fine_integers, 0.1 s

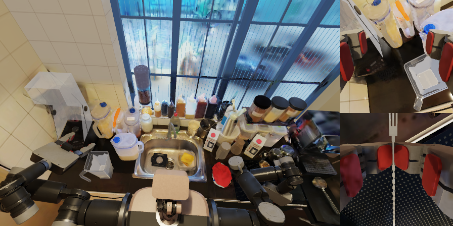R 188 -598 10, 0 0 -100, 52 85 0, 5. L 342 499 410, 79 -1 -62, -30 -88 -37, 105. Camera -116 4 1222, 65 2 -76, 6 -100 2
18847,-59783,971,-8503,-30228,69,548,34183,49904,40977,-25712,6523,-12509,10517

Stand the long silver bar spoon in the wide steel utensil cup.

18045,-60078,974,-8127,-30330,67,509,34183,49904,40977,-25727,6525,-12493,10600
